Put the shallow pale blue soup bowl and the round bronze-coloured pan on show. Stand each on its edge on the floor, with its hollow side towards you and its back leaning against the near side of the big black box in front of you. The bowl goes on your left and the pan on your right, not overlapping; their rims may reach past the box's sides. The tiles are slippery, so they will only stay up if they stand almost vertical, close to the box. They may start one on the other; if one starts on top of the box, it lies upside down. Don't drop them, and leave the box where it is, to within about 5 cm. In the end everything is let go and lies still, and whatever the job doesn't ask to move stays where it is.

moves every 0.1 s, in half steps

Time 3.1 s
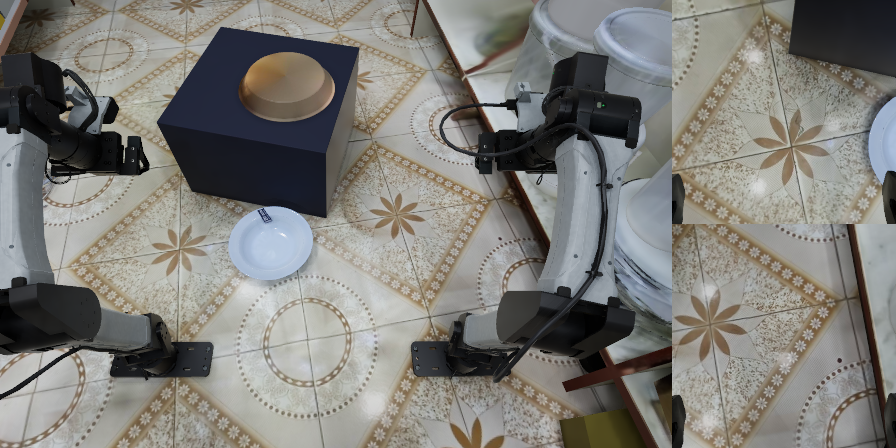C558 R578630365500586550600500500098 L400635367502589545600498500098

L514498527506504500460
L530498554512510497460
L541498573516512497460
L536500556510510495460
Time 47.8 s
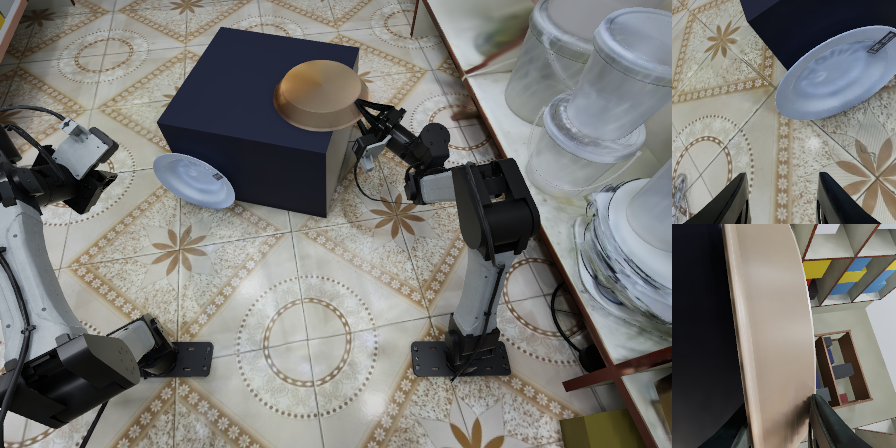C558 R512639413423474558522403486026 L396633363513564576578541452034

R498496498502500500491
R498496498502500500495
R498496498502500500495
R496474500504500504495
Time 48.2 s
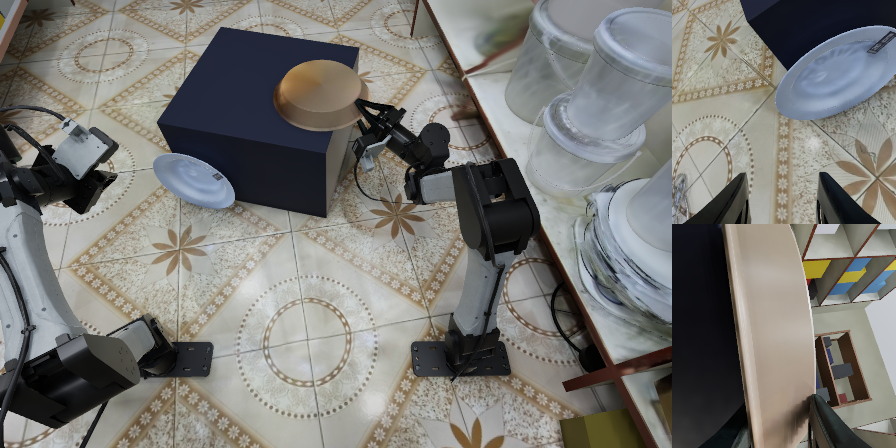C558 R512639413423474558522403486025 L396633363513564576578541452034

R494452500507500508506
R490430505509500509500
R488414505511500513500
R486402503515500515506
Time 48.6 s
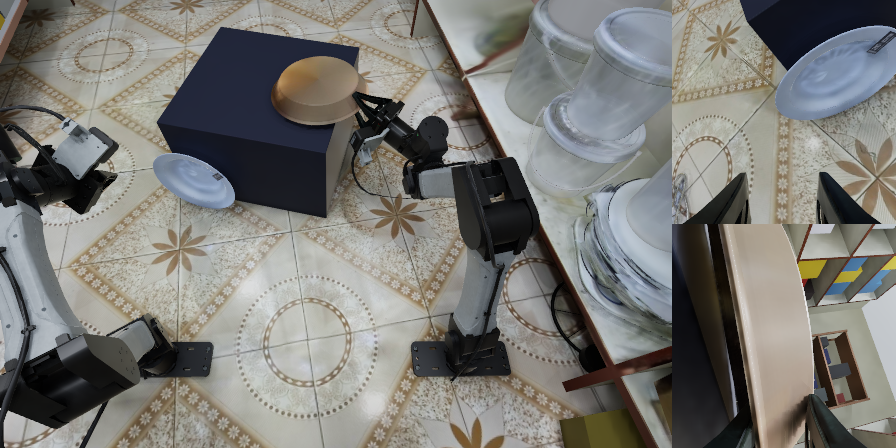C558 R510634415423472558524404485022 L396633363513564576578541452034

R486394501515500517506
R484392503515500517506
R484392503513500517506
R482394505513500515506
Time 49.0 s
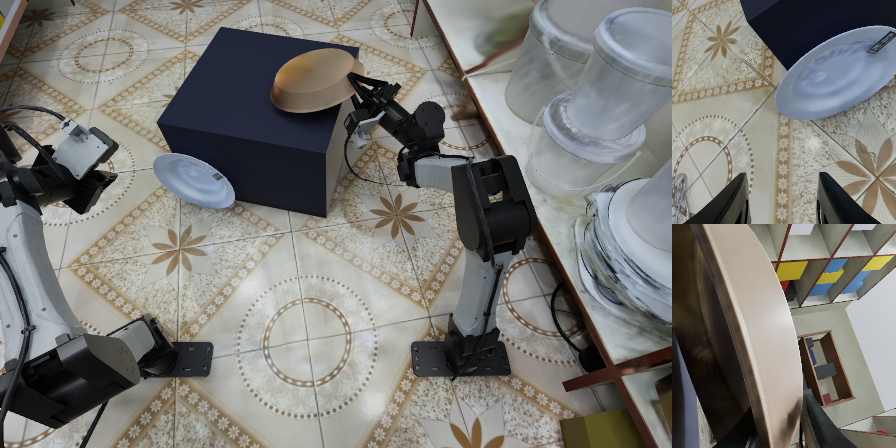C558 R507624417425466556529406481017 L396633363513564576578541452035

R480398507511502513506
R488420501511502509506
R496444496509502507506
R504460494509502507506
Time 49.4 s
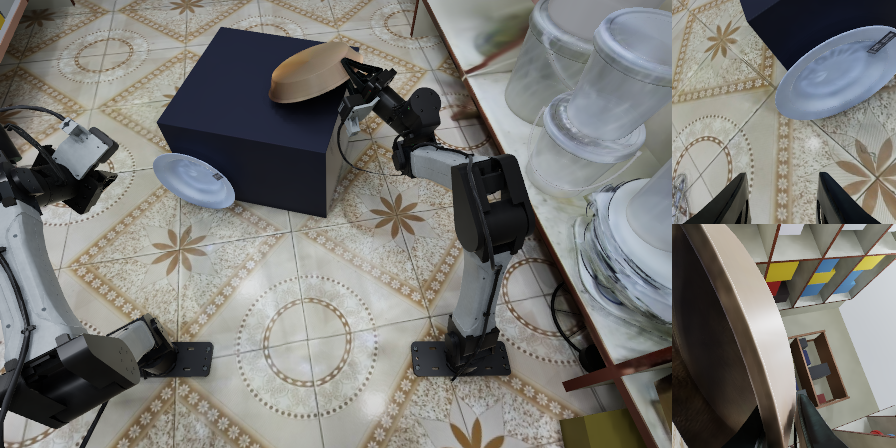C558 R504617419425463556531407480012 L396633363513564576578541452035

R505460492508502505506
R505460492508502505506
R505460492508502505500
R505460492508500505500
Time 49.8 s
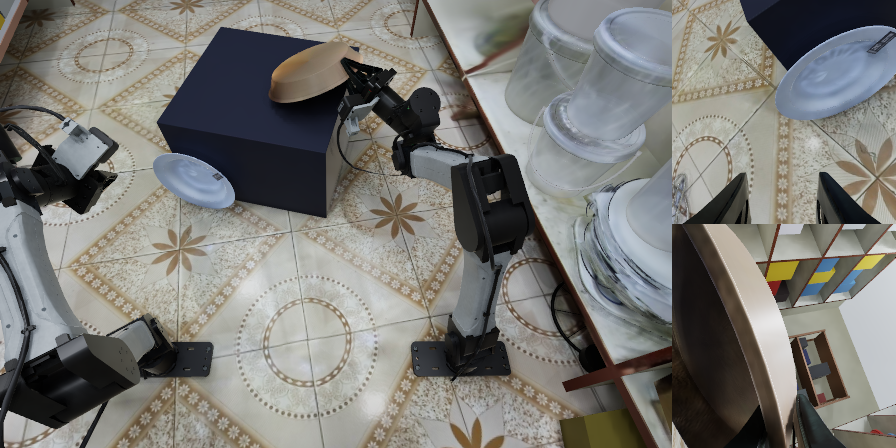C558 R504617419426463556531407480012 L396633363513564576578541452035

R505460492508500505500
R505462492508500505500
R505464492508500505500
R505464492508500505500
R505464492508500505500
R505464492508500505500
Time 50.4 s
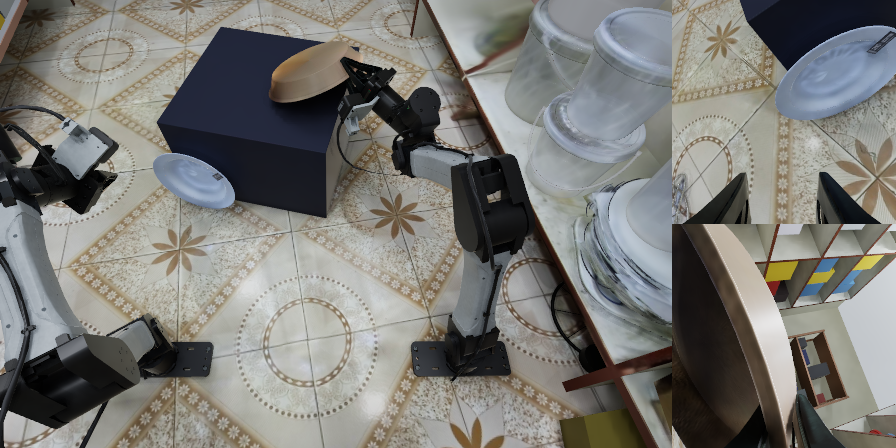C558 R504617419426463556531407479011 L396633363513564576578541452035

R505464492508500505500
R503468492506500506500
R503474492504500504506
R504480494
